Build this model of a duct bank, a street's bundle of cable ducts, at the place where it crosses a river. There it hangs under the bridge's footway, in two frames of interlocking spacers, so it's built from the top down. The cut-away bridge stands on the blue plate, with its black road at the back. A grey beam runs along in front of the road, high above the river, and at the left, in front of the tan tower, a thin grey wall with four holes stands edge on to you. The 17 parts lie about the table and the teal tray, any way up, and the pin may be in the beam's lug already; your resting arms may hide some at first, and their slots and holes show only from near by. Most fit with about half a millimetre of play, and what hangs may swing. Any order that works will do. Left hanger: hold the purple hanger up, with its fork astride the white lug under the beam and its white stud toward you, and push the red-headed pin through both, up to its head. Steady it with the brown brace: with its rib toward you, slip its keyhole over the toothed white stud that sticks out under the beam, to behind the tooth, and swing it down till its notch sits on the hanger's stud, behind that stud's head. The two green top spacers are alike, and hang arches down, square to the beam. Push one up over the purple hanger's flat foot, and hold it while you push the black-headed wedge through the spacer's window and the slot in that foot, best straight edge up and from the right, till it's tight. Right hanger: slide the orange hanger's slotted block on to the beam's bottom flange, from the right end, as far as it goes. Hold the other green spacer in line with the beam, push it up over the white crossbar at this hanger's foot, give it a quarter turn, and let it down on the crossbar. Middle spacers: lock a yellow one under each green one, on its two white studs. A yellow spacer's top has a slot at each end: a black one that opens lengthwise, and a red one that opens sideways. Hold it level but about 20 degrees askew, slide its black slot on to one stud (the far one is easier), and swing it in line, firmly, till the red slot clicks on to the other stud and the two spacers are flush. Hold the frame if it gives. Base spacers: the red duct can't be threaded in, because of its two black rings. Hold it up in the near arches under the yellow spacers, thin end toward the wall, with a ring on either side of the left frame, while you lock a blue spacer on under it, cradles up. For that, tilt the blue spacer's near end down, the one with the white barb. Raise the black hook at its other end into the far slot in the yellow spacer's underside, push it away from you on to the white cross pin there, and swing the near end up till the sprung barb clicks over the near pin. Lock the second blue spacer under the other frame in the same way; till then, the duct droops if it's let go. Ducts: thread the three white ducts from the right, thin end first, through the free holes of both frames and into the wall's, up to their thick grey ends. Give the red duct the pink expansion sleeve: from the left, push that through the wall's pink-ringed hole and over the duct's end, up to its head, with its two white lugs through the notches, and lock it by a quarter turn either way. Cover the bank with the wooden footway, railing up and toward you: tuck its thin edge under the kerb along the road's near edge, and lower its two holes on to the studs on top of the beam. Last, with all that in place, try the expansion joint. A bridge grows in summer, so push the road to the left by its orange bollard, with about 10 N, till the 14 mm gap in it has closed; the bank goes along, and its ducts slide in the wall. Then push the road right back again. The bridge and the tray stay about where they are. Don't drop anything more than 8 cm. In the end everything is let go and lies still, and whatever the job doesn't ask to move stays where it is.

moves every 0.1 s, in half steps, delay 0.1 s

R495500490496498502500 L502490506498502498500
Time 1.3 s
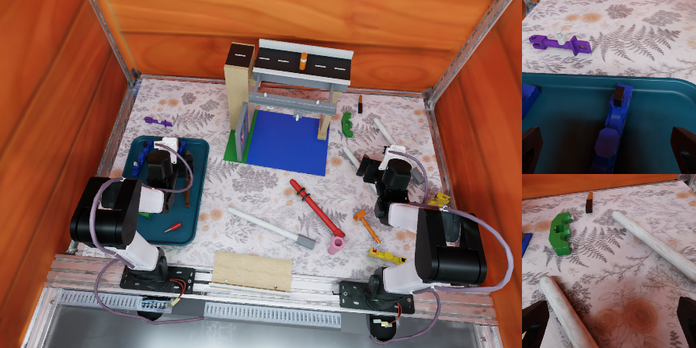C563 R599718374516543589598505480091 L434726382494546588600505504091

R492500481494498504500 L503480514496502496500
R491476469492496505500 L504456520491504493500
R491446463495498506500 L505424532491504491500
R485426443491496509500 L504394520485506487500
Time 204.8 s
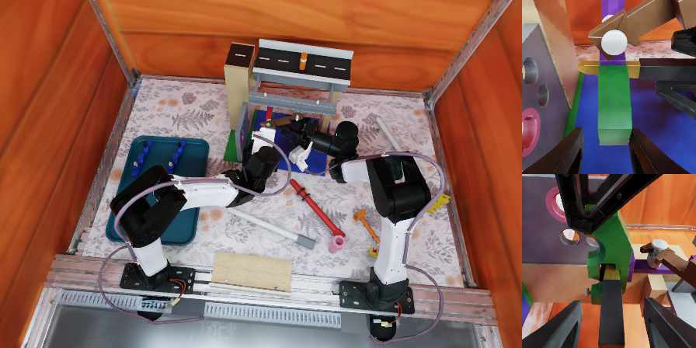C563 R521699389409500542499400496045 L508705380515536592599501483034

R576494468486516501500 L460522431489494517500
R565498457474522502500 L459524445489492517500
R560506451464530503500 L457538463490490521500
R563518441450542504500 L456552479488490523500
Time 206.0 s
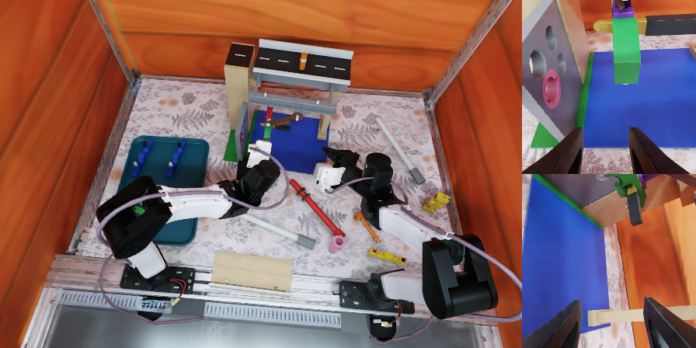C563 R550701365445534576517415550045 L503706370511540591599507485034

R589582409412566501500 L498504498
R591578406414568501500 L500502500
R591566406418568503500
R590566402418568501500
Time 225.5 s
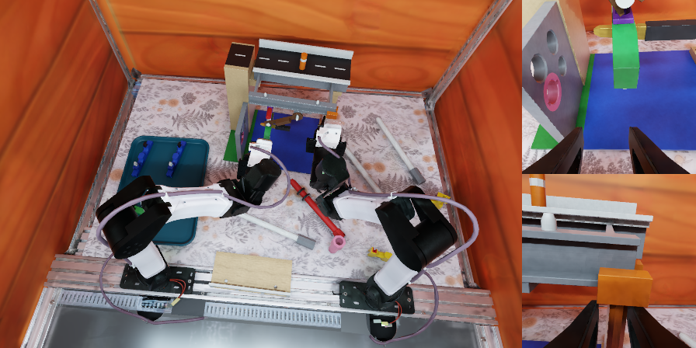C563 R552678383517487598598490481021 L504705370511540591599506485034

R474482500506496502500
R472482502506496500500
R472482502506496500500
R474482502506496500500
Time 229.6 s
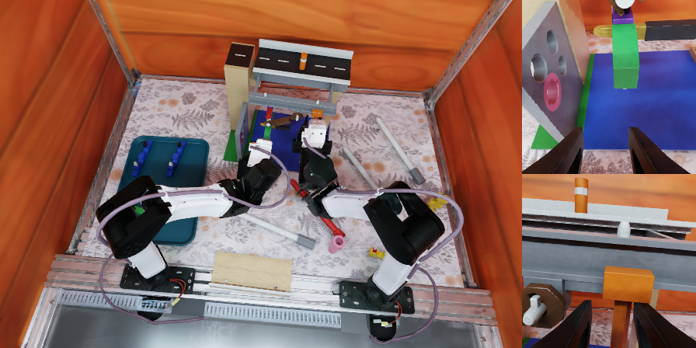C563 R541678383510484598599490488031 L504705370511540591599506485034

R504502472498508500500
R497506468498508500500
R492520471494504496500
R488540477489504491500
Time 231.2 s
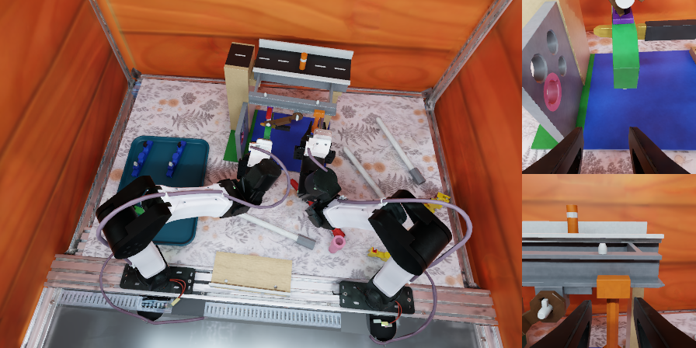C563 R543673375516479597599498484031 L504705370511540591599506485034

R490544505485502485500
R493540507487500487500
R493532507489500491500
R494524504494500495500
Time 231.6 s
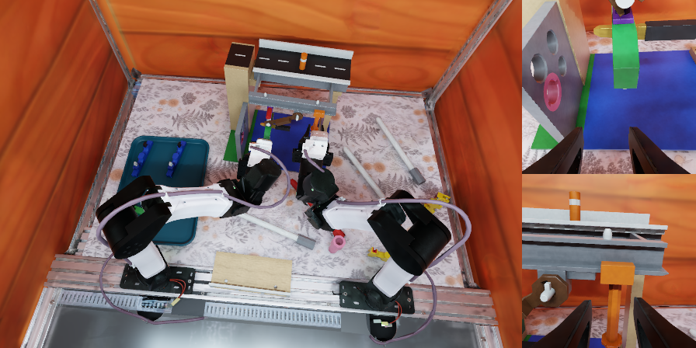C563 R542677374515483597598492483031 L504705370511540591599506485034

R496514504
R498504502
hold
R500494500
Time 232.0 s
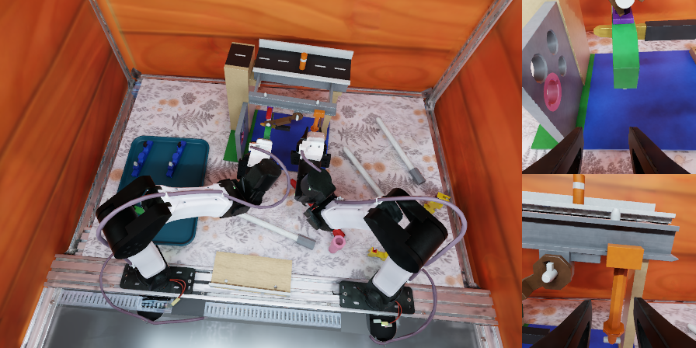C563 R541680375515486598598489483031 L504705370511540591599506485034

R500494500
R500494500
R500494500
R500494500
R500494500
R500494500
R500494500
R500494500
R500494500
R500494500
R492504495498496496509 L482494503496502500500
R483516487493494493509 L466486507492504501500
R465526467489486489514 L426468508486506501500
R452536448487482483509 L390454509480506502500
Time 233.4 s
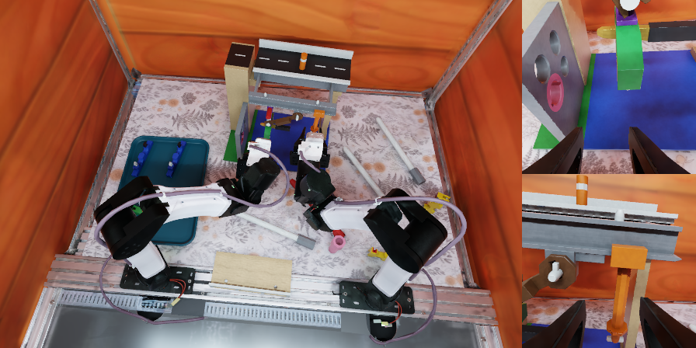C563 R540680374514486598598489484039 L503705370511541591599506485034

R437550419482472477510 L377448522476504506500
R430548399482468473506 L386458531473506512500
R425544390484464477500 L402478532467508517500
R419542390486462481500 L412478531467510517500
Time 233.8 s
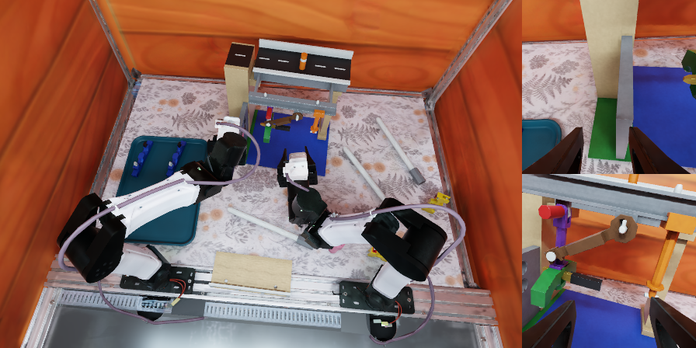C563 R529687363498493600598480500053 L483693377506544589600503492034

R400544402487460489500 L439486513473514512500
R382544409485456493500 L464492497479514508500
R375542414484458503500 L493500487486516505500
R367546417483460507500 L503498486490514501500
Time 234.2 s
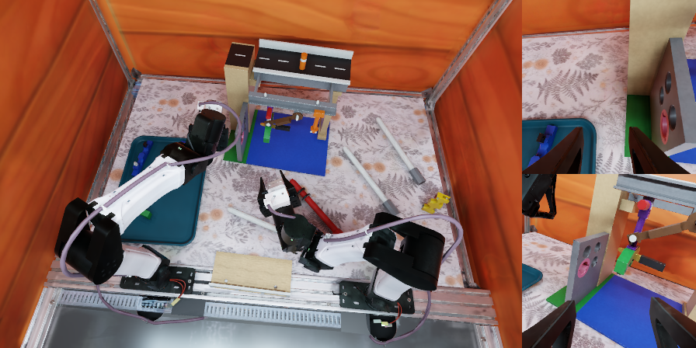C563 R509693343471499596593475527053 L470690382501556583599509492034

R364542411481462512500 L503490492496510498500
R368538404479462516500 L502486496498508498500
R384536405479466514500 L502482498502508496500
R396536410481468512500 L502480498502506496500
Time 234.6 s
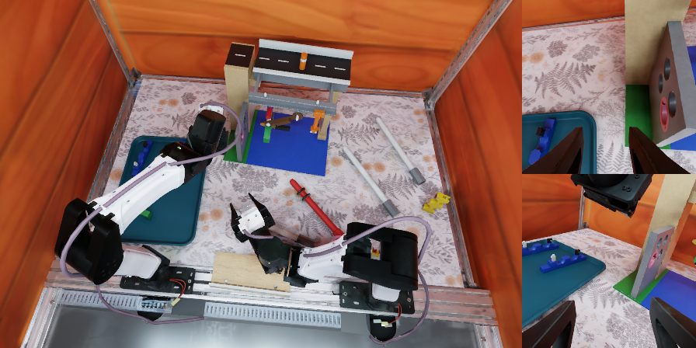C563 R489700328453504588586482547053 L470692381503559581599510489034

R398544428481472508500 L502482498502506496500
R393550440480474506500 L504488500
R381562464480476502500 L502496500
R372572480480478498500
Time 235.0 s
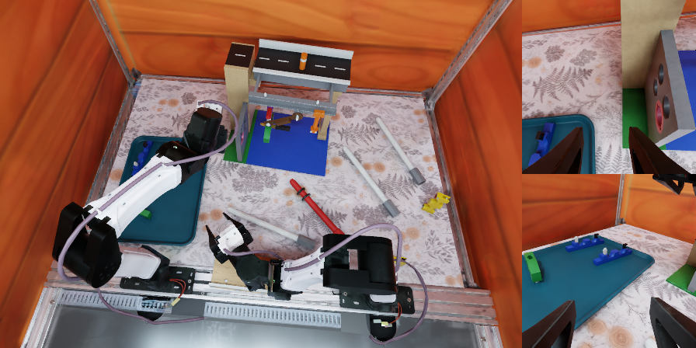C563 R472706317441508580580491560053 L470689381506558581599508487034

R371570496485476493500
R374566504489474491500
R377550522497468488500
R377538542503466486500
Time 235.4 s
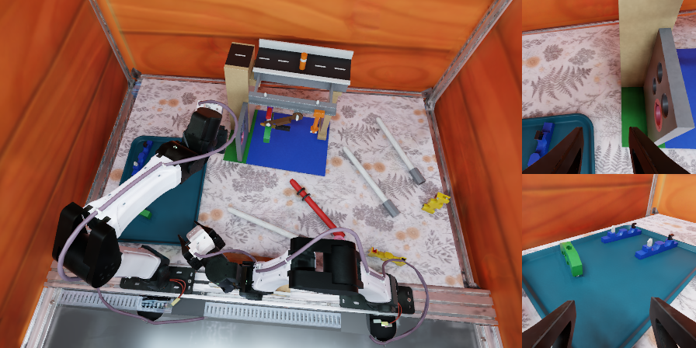C563 R452715314432513572572494569053 L471689381507559581599508486034

R378530560509464485500
R379528566513460483500
R398532552511458483500
R419534541509458483500
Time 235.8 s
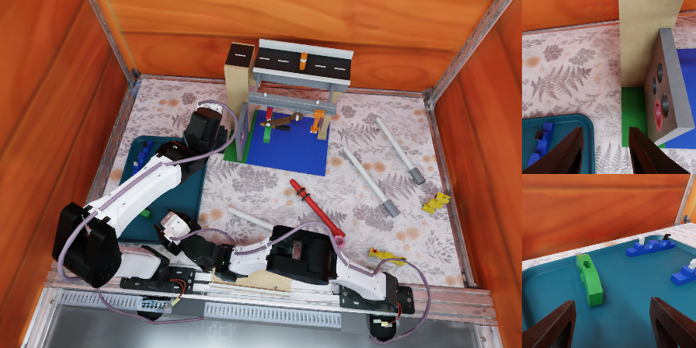C563 R435718323424512564564491577053 L471689381507559581599508486034

R457546520491454485500
R480552506473450486500
R498550496467456489500 L494508498500496502500
R505542492465462491500 L488518495498494504500
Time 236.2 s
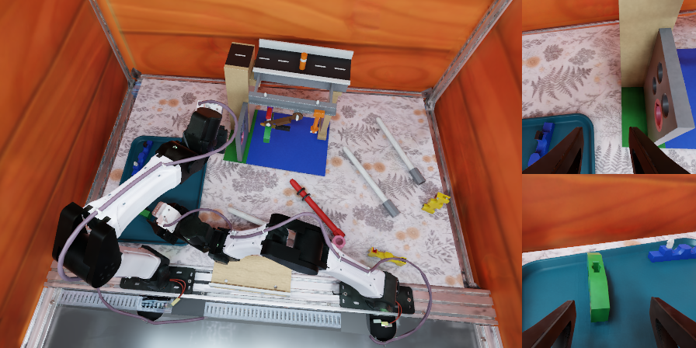C563 R427723329413518547545490588053 L471689381507559581599508486034

R505528486473474494500 L490518495498494504500
R505518484482482495500 L492518495498494502500
R505508488488488497500 L492518495498494502500
R505504494492492497500 L492518495498494504500
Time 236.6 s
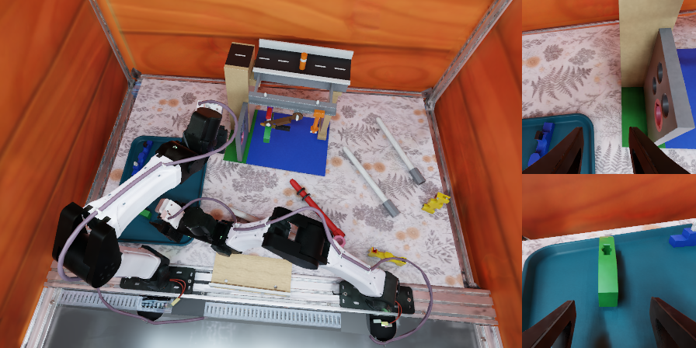C563 R426727329409523535535498594053 L471689381507559581599508486034

R506502498492496497500 L492518495498494504500
R508502501494498496500 L492518495498494504500
R506498504 L492518495
R504492506 L494514496
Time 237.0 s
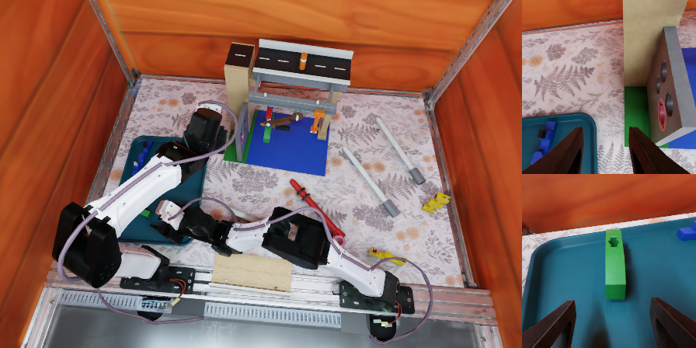C563 R427729327409526532533500594053 L470690381505559581599510488034

R502484506 L498506498
R500480506
R498478502
R496478500
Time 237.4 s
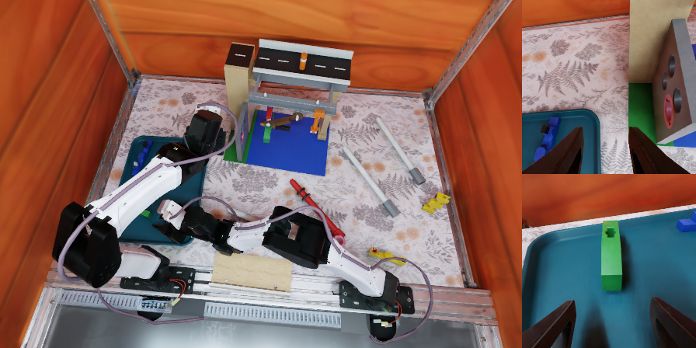C563 R428730328409528532533501594053 L469691380502559580599510489034

R498482500
R498490500
hold
hold
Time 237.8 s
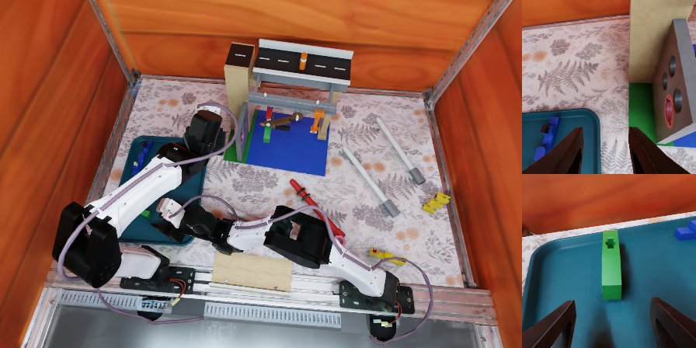C563 R427728328409526532533501594053 L468691380502559580599510490034

hold
R494504502
R488508503502498502500
R482510505
R479510508
R472514502
R472528498
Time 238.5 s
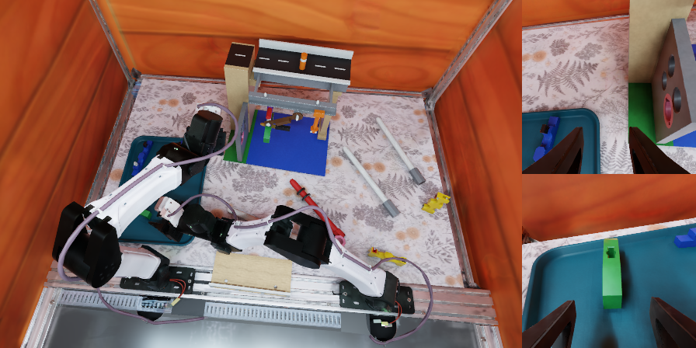C563 R426725328408524532533501594053 L469691380502559580599510489034

R474544498502498494500
R478560498499498492500
R482568503501502490500
R485568509501504488500
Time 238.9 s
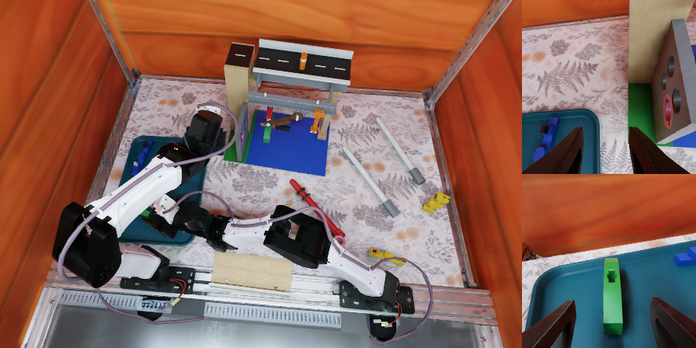C563 R423721329407520532533501594053 L469691380503559580599510489034

R485564509501504490500
R485558507501504490500
R484558505501504490500
R486560505501504490500
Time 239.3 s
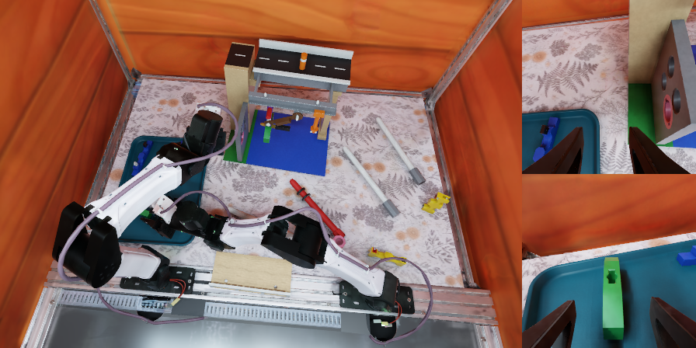C563 R421722330408521532533501594053 L469691380503559581599510489034

R487562507501504490500
R489564509501504490500
R489564509501504490500
R489564507501504490500
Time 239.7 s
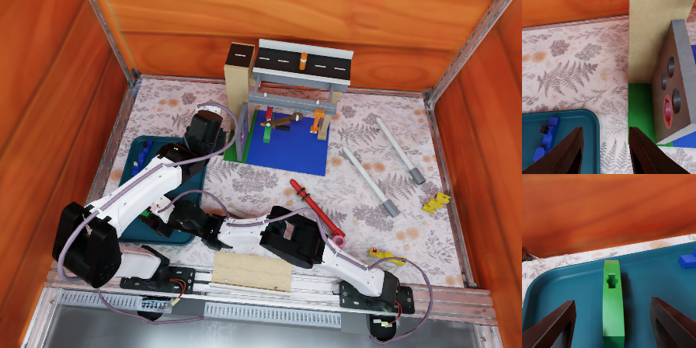C563 R419723331408521532533501594053 L469691380503559581599510489034

R486562505501504490500
R487560507501504490500
R489560507499502490500
R490560505499502490500
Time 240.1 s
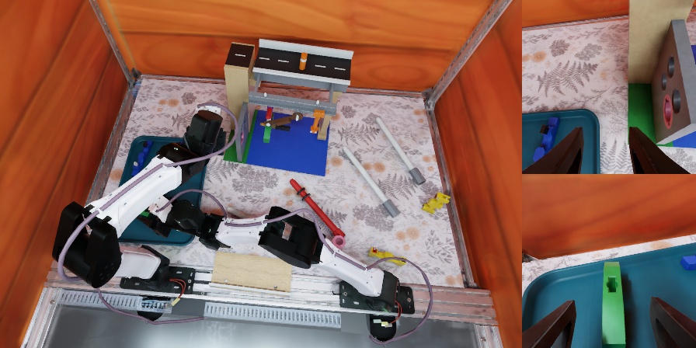C563 R418723331408521532533501594053 L469691380503559581599510489034

R490560501499500490500
R488560499499500490500
R488560497497500490500
R490560495497498490500
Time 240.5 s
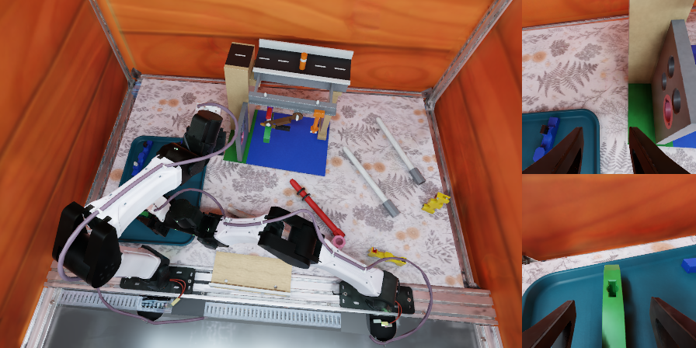C563 R417723332408521532533501594053 L469691380503559581599510489034

R494560496497498490500
R494560496497500492500
R494560496499500492500
R494558496499500492500
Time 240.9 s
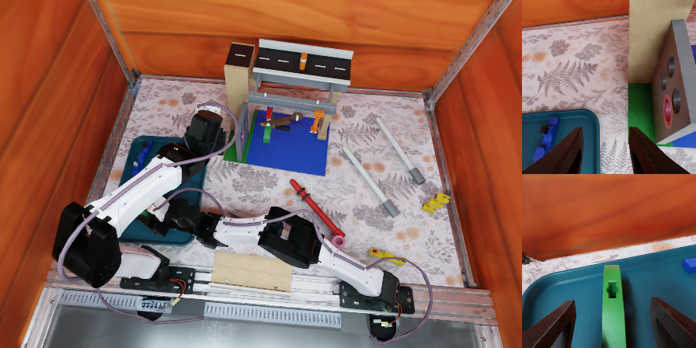C563 R416723332408522532533501594053 L469691380503559581599510489034

R498556498499500492500
R500540498500500494500
R500516500
R498496500
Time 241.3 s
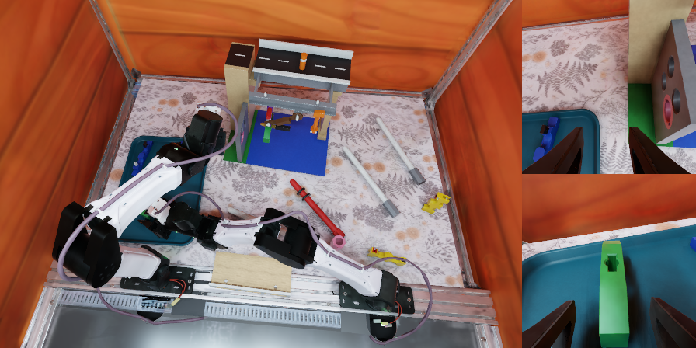C563 R416731332409526532533501594053 L469691380503559581599510489034

R496486500
R498490500
R498492500
R500496500
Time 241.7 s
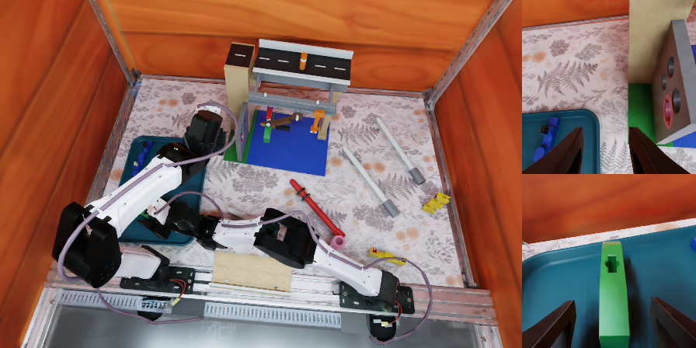C563 R416731332409525532533501594053 L469691380503559581599510489034

R500496500
R500496500
R500496500
R500496500
R500496500
hold
hold
R500496500
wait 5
R500496500500500500460
R500496500500500500460
R500496500500500500465
R500498500500500500482
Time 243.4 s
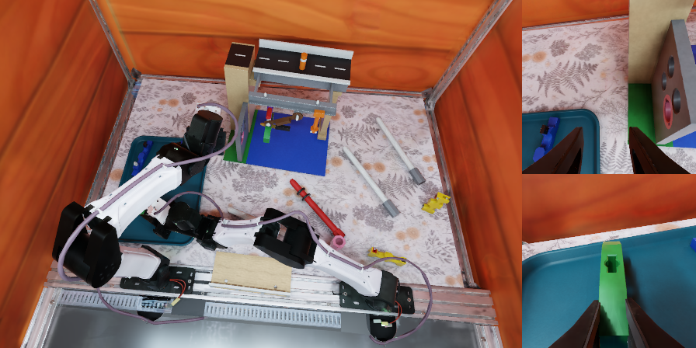C563 R416731332409525532533501594018 L469691380503559581599510489034

R500496500500500500482
R500496500500500500482
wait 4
R502486500
R504476500
R504450500
R504426500
R502410500
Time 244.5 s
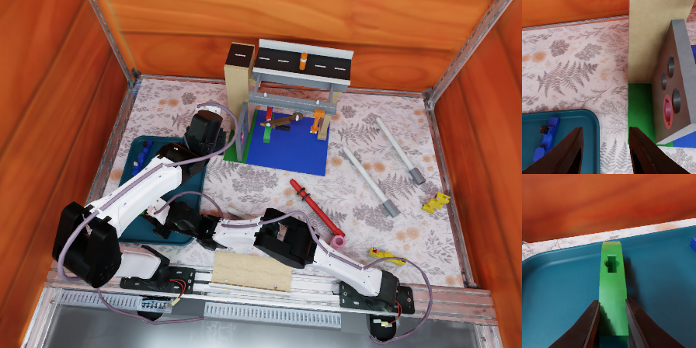C563 R416731332409526532533501594018 L469691380503559581599510489034

R500402500
R502428500
R502456500
R502472500
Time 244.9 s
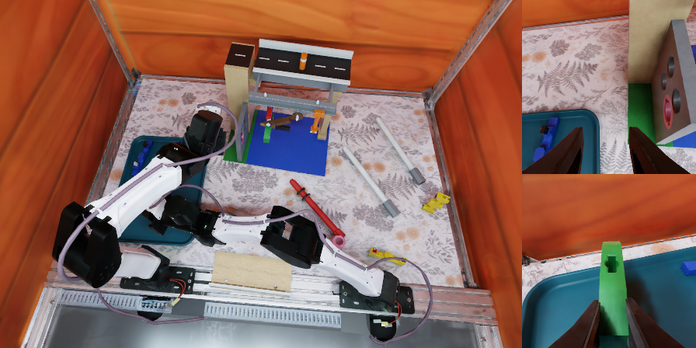C563 R416721332409525532533501594018 L469691380503559581599510489034

R502476500
R500472500
R500470500
R500470500
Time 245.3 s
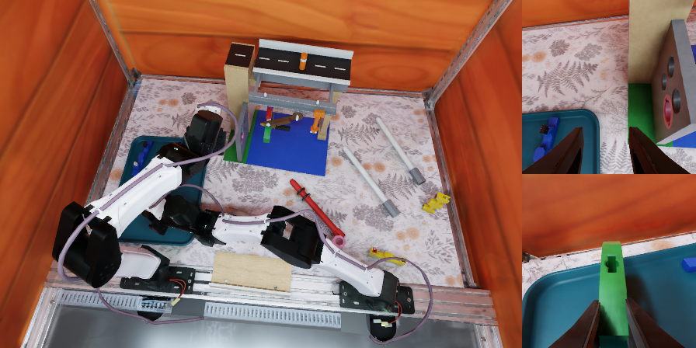C563 R416721332409527532533501594018 L469691380503559581599510489034

R498468500
R498476500
R498488500
hold
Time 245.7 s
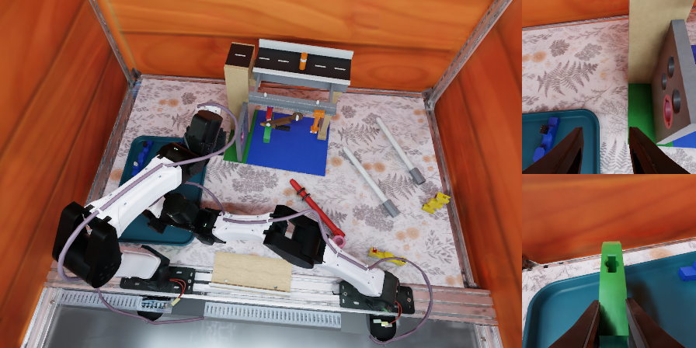C563 R416717332409525532533501594018 L469691380503559581599510489034

R498506500
R498504500
R498504500
R498504500
hold
R500504500
R500506500
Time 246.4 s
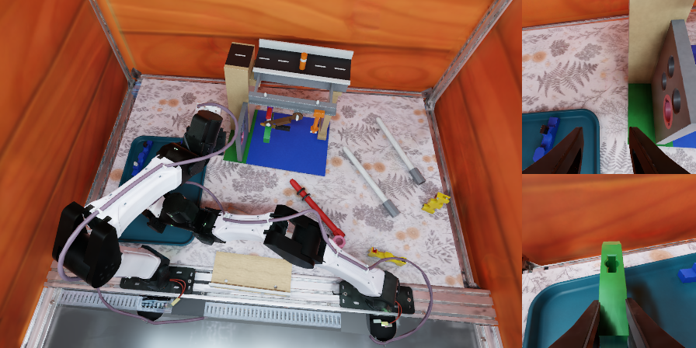C563 R416717332409525532533501594018 L469691380503559581599510489034

R500508500
R500506500
R500506500
R500506500
R500508500
R500506500
R500506500
R500506500 L490496495498500498500
R500506500 L481492489
R500506500 L452480474492498497500
R500506500 L426468456488498495500
R500506500 L391456437479496494500
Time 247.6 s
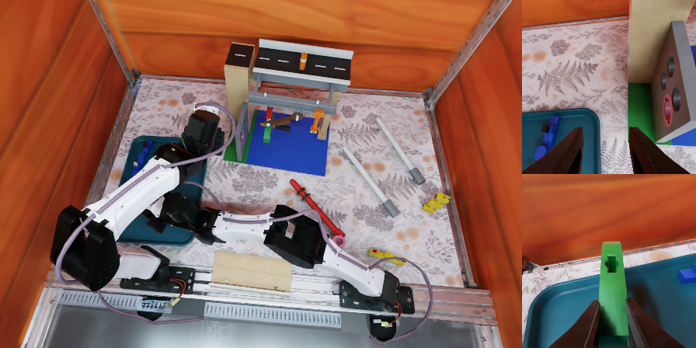C563 R416716332409525532533501594018 L466689379503560580599508490034

R500506500 L377450422475498494500
R500506500 L389456419471502494500
R500506500 L409456423473506494500
R500506500 L445474436476512496500
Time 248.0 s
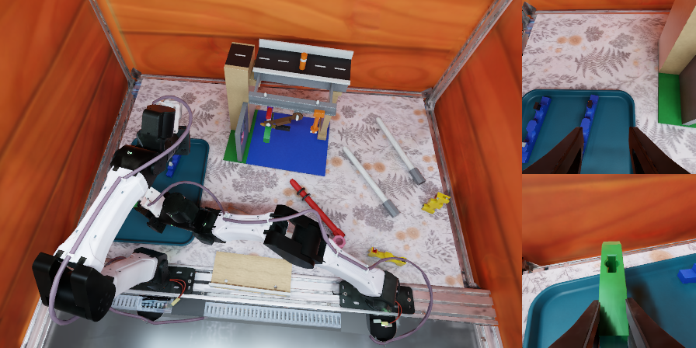C563 R416716332409525532533501594018 L445680371500565576600503498034

R500506500 L468488446480512496500
R500504500 L491496463486514497500
R500504500 L500492474492512499500
R500504500 L503486484496508498500
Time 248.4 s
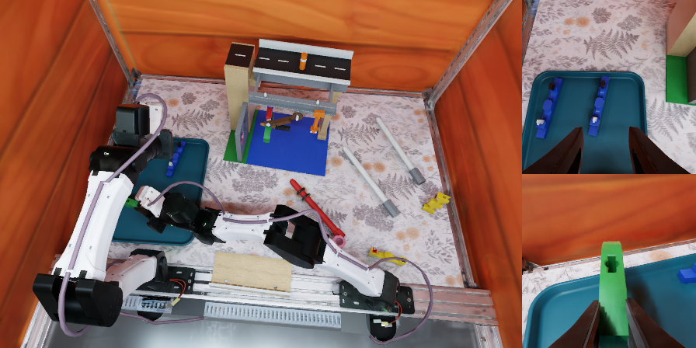C563 R416716332409525532533501594018 L439680365503571570600500496034

R500504500 L501482488
R500504500 L499480490
R500504500 L499480492
R500504500 L498482494
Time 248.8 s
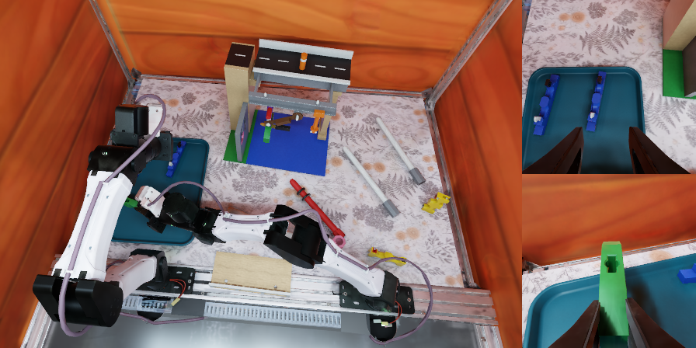C563 R416716332409525532533501594018 L440680364505572569600500494034

R500504500 L498490494
R500504500 L500496496
hold
R500504500
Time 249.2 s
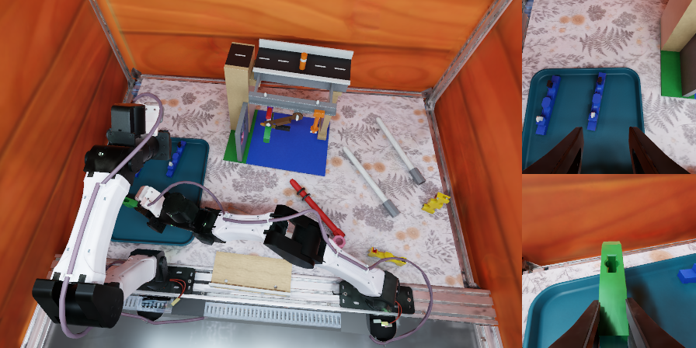C563 R416716332409525532533501594018 L439678363505572569600500493034

hold
hold
hold
hold
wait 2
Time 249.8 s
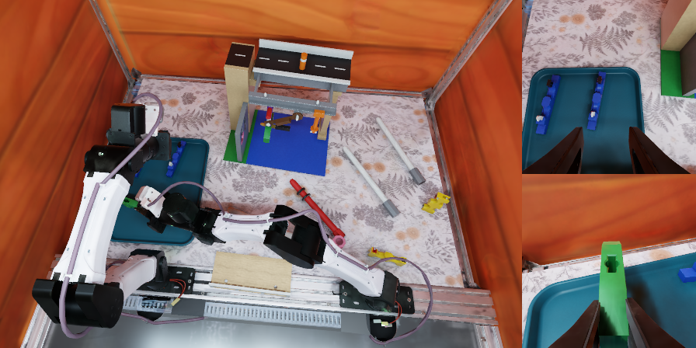C563 R416717332409525532533501594018 L439678363505572569600500493034

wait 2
R499504508497494508490
R497506518493486515490
R503500540492474527490
R513486563491466535490
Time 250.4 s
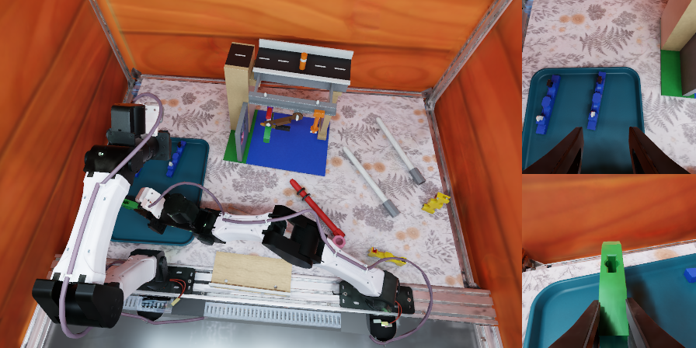C563 R415719332407524528529502596018 L439678363505572569600500493034

R535468581493458543490
R551454582496450548490
R571458558502446544490
R585470531505442538490
